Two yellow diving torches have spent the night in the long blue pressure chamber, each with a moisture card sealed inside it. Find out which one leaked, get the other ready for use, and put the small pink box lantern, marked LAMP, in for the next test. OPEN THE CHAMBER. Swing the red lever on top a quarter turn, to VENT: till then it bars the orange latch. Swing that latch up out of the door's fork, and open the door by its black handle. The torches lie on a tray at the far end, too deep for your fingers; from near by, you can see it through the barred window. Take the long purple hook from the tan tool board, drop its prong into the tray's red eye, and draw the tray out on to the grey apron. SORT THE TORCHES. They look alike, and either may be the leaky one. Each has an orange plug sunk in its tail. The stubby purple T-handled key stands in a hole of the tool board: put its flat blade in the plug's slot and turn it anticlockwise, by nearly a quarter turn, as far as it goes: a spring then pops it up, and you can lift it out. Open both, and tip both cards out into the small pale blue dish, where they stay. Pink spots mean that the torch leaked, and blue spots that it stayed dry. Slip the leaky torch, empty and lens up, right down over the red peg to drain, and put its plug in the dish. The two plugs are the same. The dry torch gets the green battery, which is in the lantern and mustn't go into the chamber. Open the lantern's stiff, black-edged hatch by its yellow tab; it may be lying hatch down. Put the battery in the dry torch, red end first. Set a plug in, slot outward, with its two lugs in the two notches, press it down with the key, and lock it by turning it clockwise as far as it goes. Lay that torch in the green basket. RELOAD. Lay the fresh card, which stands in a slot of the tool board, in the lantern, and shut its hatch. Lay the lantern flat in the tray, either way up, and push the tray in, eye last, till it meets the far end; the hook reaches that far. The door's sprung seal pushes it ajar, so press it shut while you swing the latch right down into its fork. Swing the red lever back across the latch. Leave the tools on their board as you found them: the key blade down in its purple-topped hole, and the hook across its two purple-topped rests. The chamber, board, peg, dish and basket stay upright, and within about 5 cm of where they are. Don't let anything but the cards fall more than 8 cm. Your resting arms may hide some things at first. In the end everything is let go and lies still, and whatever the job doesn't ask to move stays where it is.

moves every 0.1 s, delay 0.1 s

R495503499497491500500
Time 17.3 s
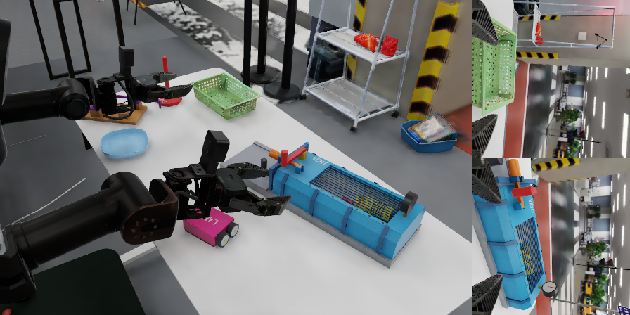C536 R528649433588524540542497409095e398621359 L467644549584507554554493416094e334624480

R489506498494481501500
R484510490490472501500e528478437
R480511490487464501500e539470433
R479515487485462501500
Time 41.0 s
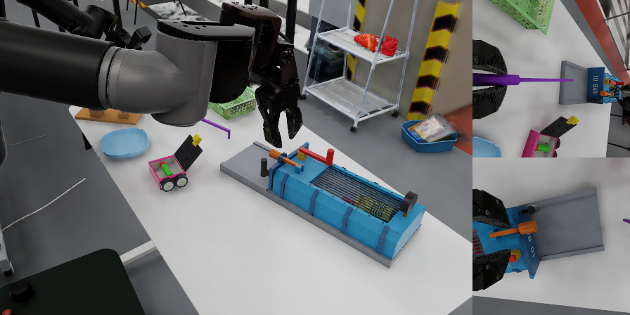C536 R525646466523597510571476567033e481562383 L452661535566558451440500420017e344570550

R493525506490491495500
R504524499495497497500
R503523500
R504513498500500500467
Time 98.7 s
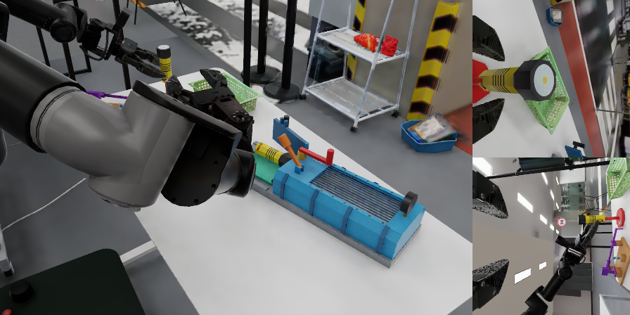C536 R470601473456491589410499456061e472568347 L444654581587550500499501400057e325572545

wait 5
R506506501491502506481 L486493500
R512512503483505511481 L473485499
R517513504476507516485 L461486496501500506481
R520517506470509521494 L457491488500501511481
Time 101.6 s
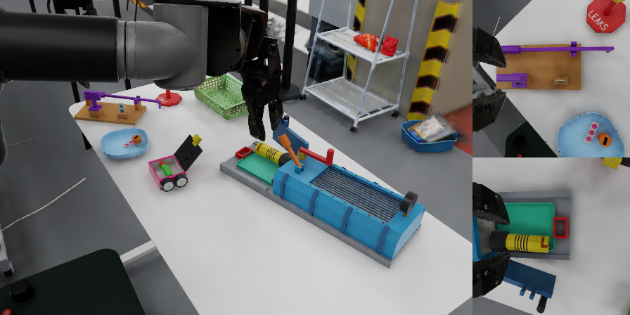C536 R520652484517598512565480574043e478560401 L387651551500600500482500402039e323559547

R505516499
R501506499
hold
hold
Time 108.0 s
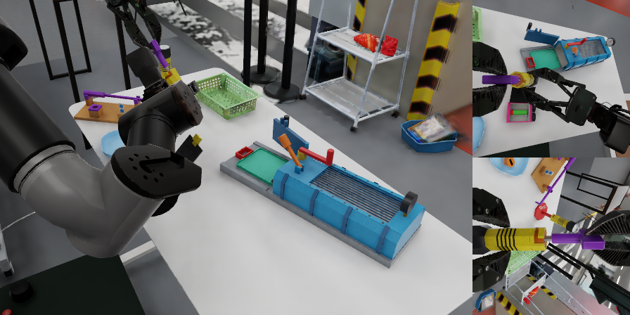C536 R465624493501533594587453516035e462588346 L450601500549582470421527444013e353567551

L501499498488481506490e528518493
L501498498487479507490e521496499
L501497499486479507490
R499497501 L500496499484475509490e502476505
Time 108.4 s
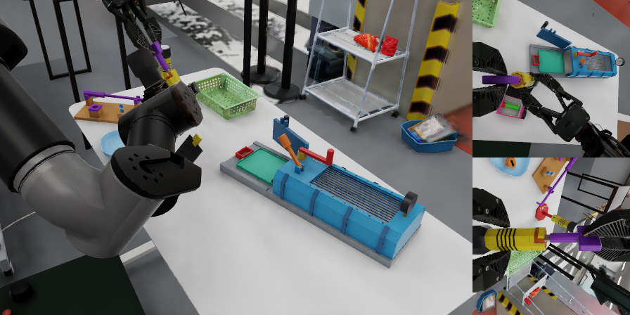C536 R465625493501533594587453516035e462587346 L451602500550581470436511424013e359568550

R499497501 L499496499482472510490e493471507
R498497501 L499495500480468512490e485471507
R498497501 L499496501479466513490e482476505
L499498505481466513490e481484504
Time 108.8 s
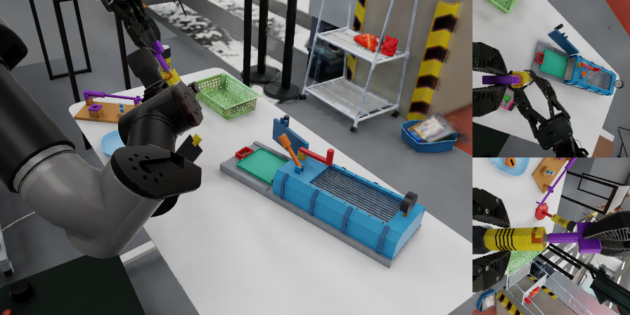C536 R465624493501533594587453515035e462587346 L451601498551580470464488407013e356562552

L499501505484471512490
R500502499 L499503503486476509490
R500502499 L499503502487477508490
R500502499 L499503502488478508490
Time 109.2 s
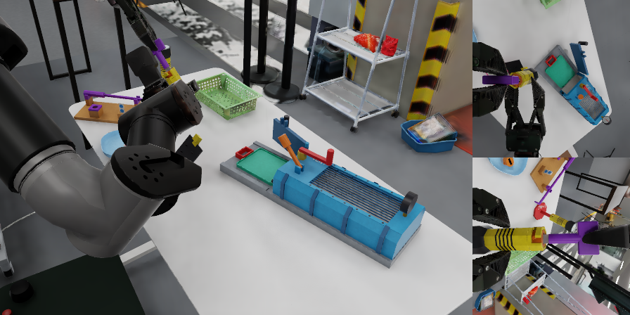C536 R465624493501532595587453515035e462587346 L451600498551581471505463407013e350559552

R500502499 L499503502490482507490
R500502499 L499502502492485506490
L499502502498495502490
L499502502504505498490
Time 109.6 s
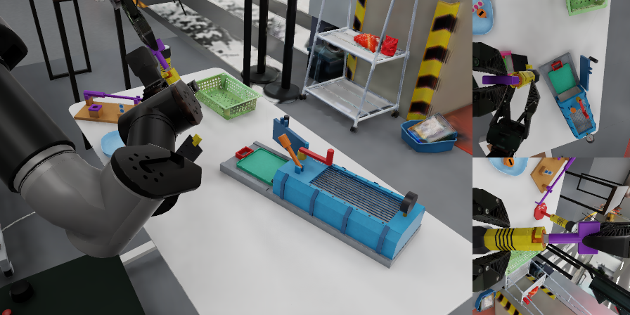C536 R465624493501533594587453516035e462587346 L450601498551581471525454414013e346559552

L500501503505507497490
R502499500 L501499503505506498490
R502499500 L498492505503503499490
R502499500 L494486507
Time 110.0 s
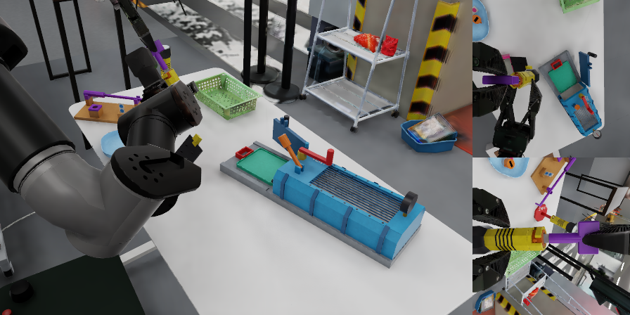C536 R464624493500533594587453516035e462587346 L449600498550582471515459410013e346558552

L492482509
L491482509
L495488506
L500495503
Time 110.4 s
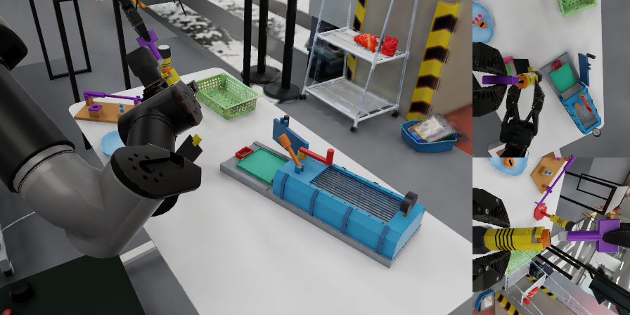C536 R464624493501533595587453516035e462587346 L446595501550582471516459410013e344556552

hold
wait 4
L496493503
L491489506
L485496514502502501490
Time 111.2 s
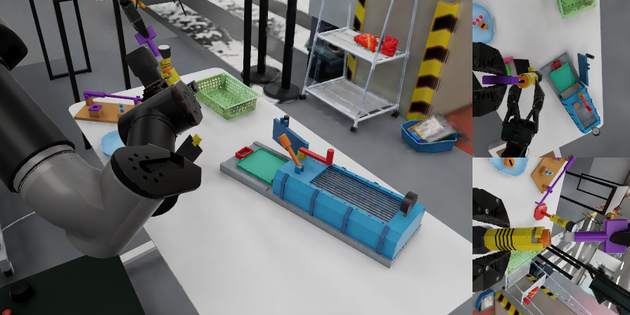C536 R465624493501533594587453516035e462587346 L445593501550582471515459410013e343555552

L480506518504504503490
L471521526505505506490
L464532531507506508490
L461539534508507510490
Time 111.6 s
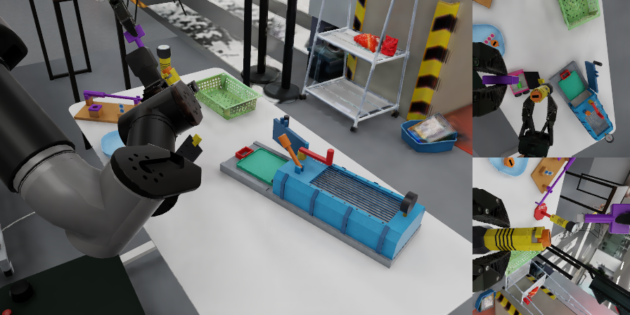C536 R465624493501533594587453516035e462587346 L435597510544586474511466407013e338554552

L460539533507508510490
L460539533507507510490
L460539533507507510490
L460538532507507510490
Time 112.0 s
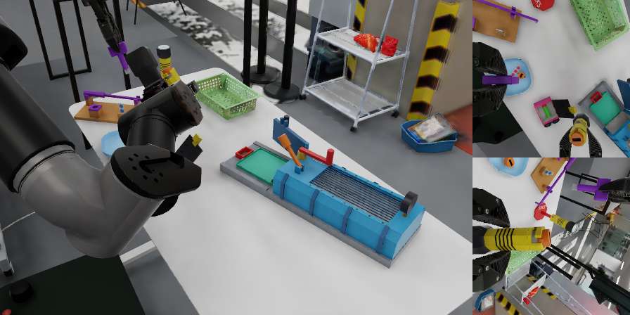C536 R465624493501533594587453516035e462587346 L417615526527594481502480402013e333554551

L460537533507507509490
L460537532507508509490
L459536531508508510490
L459536530508508510490
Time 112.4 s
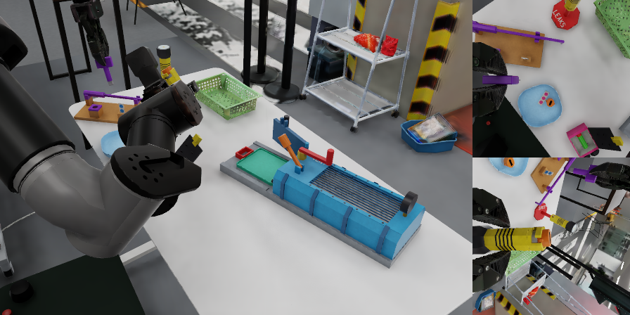C536 R465624493501533594587453516035e462587346 L402631541513599490493491401013e328554549

L458536529507508510490
L466535522506507508490
L472534513504505506490
L482529504501503504490
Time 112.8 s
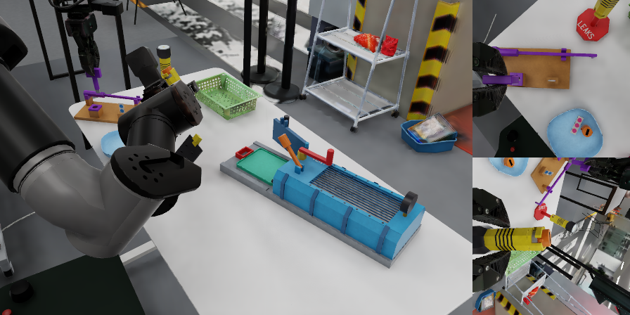C536 R465624493501533594587453516035e462587346 L391643551504600499485500401013e324553548

L489525500500501503490
L495515498
L496506498
L498501499
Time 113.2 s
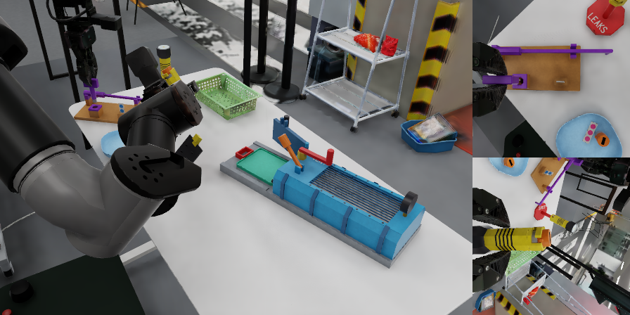C536 R465624493501533594587453516035e462587346 L387650552501600500483500401013e323554548

L498501499
L498501499
L498501499
L498501500
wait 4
L499506499
L499511498499499499490
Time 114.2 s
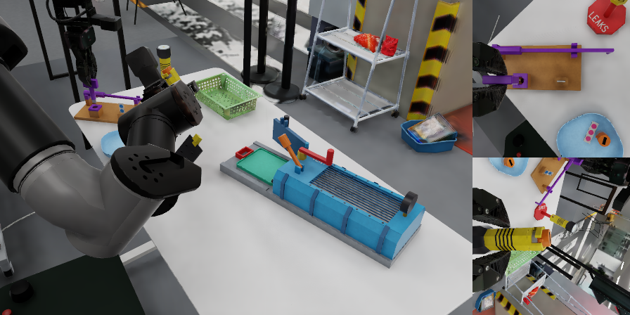C536 R465624493501533594587453516035e462587346 L387651552501600500483500401013e323554548

L499515499
L498517501
L499517500
L500516499
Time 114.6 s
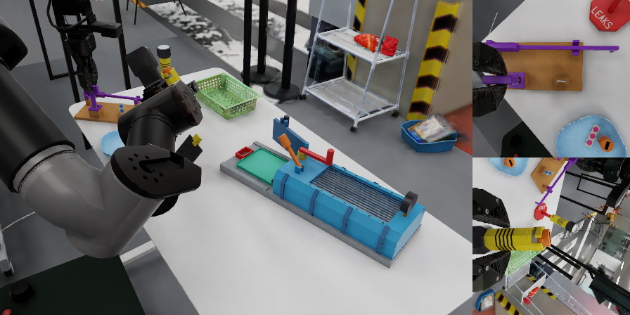C536 R465624493501533594587453516035e462587346 L387657551501600499484499401013e323555548

L501513500
L500511499
L501506500500500500521
L500502500500500500521
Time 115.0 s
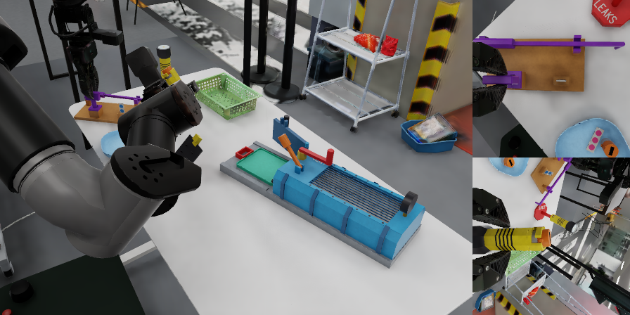C536 R465624493501533594587453516035e462587346 L387661551501600499484499401014e324556548

L500501500500500500518
L501500500500500500507
hold
hold
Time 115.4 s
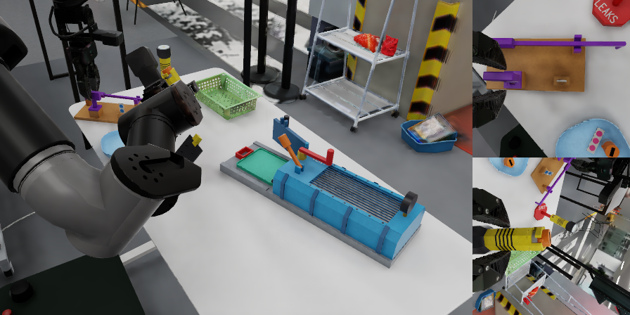C536 R465624493501533594587453516035e462587346 L387662551501600499484499401032e324556548

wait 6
L501487500
L501475500
L512467495500505495500
L520466488499510492500
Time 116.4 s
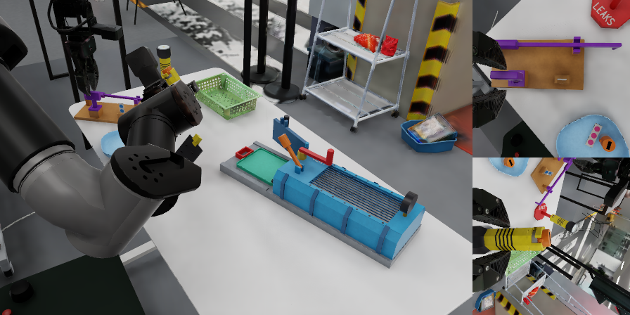C536 R465624493501533594587453516035e462587346 L388654550503600498482499402032e322554547

L533464476497516486500
L543462467496521482500
L544462464496523481500
L544462464496523481500
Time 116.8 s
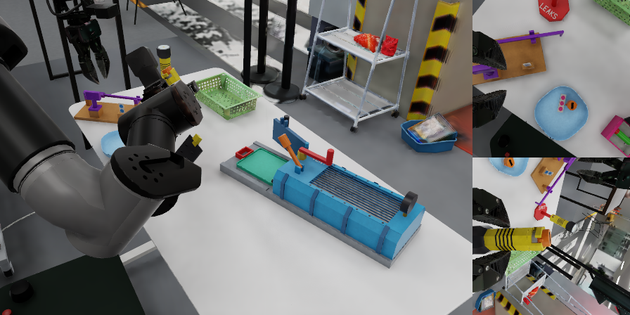C536 R465624493501533594587453516035e462587346 L405639538524596488455500411032e317549545

L543463464496522481500
L543463464496522481500
L542463465496522481500
L543462465496522481500
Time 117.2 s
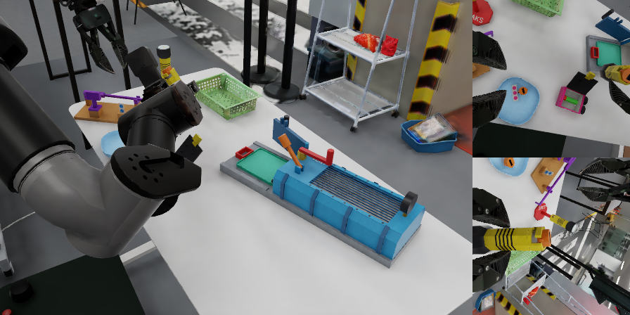C536 R465624493501533594587453516035e462587346 L423623522544585471430512430032e315548544

L544463465496522481500
L544463464496523481500
L542465466496522482500
L542467467496521482500
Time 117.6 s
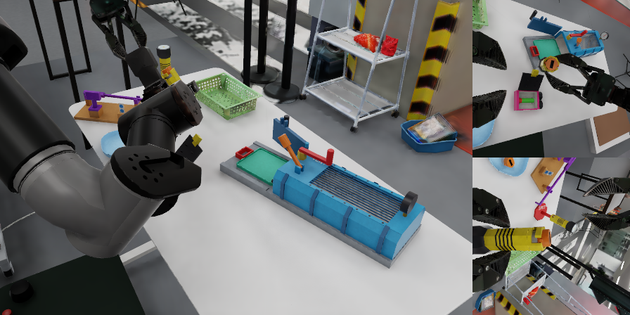C536 R465624493501533594587453516035e462587346 L439610509551571452417528452032e321551547

L534484475497514487500
L527499482498508493500
L518512487498504498500
L512517490e515519501
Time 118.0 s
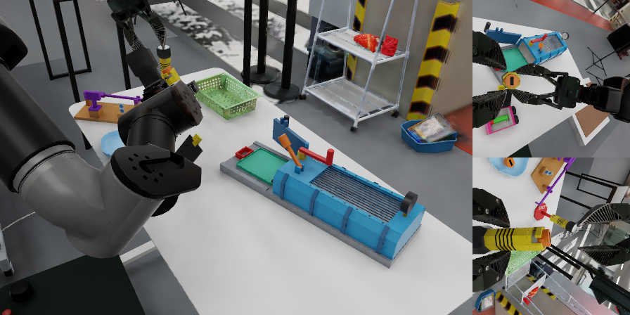C536 R465624493501533594587453516035e462587346 L452604499553561440415540466032e332558550

L505513495e506514499
L500504497
hold
hold
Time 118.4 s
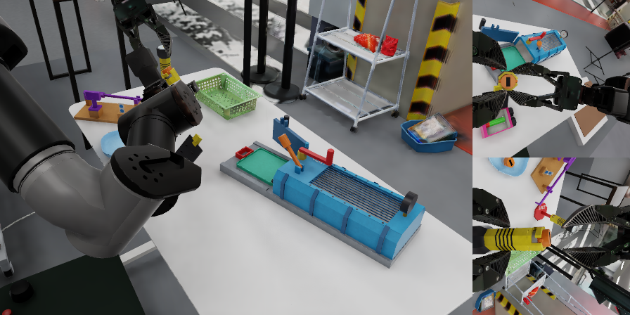C536 R465624493501533594587453516035e462587346 L455607497552560439415540466032e336563550

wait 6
L502503498502499500500
L503504495504498500500
L504504490505498500500
L505505488505497500500
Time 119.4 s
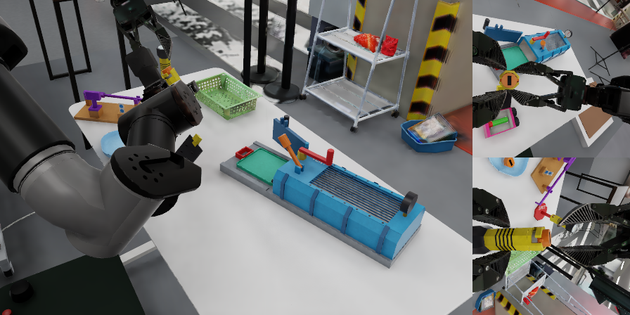C536 R465624493501533594587453516034e462587346 L455609496553564444415541466032e337563550

L505505490503498500500
L503505492
L503503497
L501501498
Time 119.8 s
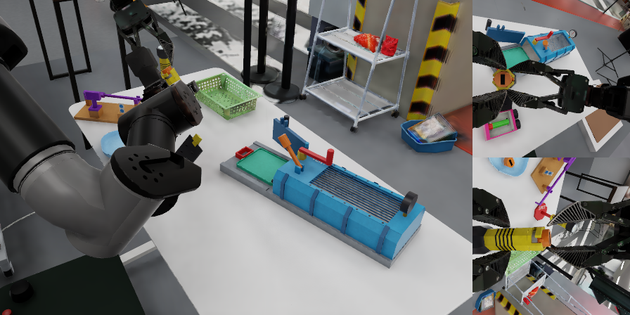C536 R465624493501533594587453516034e462587346 L457611494554565447416542465032e338564551

L501501499500500500468
L501501499500500500468
L500501499500500500477
L500501499500500500477
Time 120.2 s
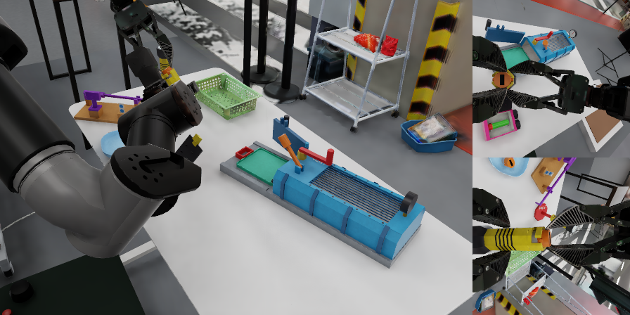C536 R464624493501533594587453516034e462587346 L457611494554565447416542465024e338564551

L500500499500500500477
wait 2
L498497500
L496493501
L493488502
L491485503
L492484503
L493484503
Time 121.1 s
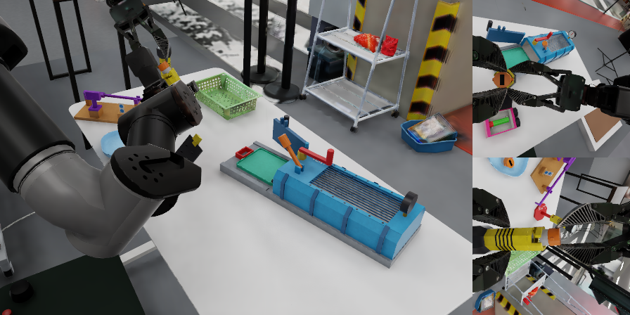C536 R464624493501533594587453516035e462587346 L454607494554565447416541465024e336562551

L496490503
L499495503
L500498501
L501498501
